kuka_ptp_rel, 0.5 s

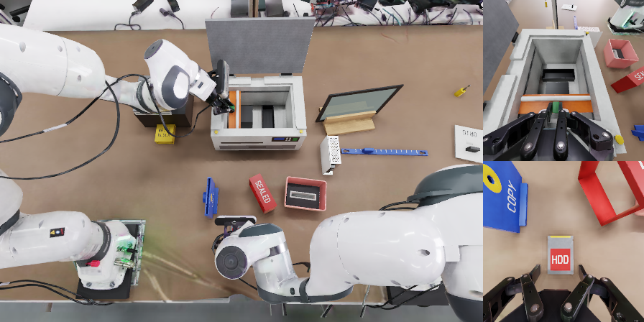R joints 96 33 -4 -115 -14 148 104, -2 69 15, 14 0 -99, -1 -100 0, 81. L joints 9 28 -47 -125 -23 162 79, 470 93 132, 0 -53 -85, -100 1 0, 14. Camera -14 35 938, 32 2 -95, 0 -100 -2

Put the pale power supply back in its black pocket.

R: PTP_REL {A1 -3.96, A2 -11.16, A3 1.77, A4 -8.16, A5 2.95, A6 -2.86, A7 -5.19}
R: GRIP(82.2)
L: GRIP(0.0)
